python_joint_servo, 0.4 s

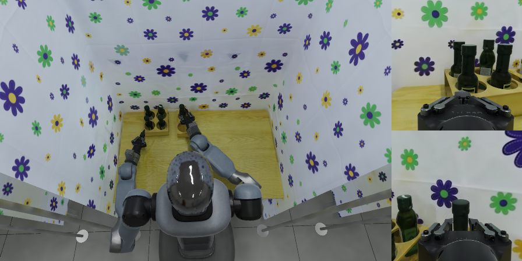R joints -39 78 -14 92 28 -19 26, 644 51 127, 92 32 -23, 33 -94 1, 29. L joints 78 -68 -39 -102 -20 7 17, 534 296 68, 95 -22 -21, -22 -97 0, 0. Camera -150 -17 1382, 45 -1 -89, -4 -100 -1
right.servo_j([-0.678, 1.357, -0.244, 1.598, 0.484, -0.336, 0.457])
right.gripper.move(0.029)
left.servo_j([1.356, -1.187, -0.679, -1.779, -0.354, 0.130, 0.289])
left.gripper.move(0.000)

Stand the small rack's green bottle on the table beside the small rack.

right.servo_j([-0.644, 1.310, -0.217, 1.777, 0.570, -0.466, 0.563])
right.gripper.move(0.000)
left.servo_j([1.359, -1.186, -0.673, -1.771, -0.351, 0.144, 0.287])
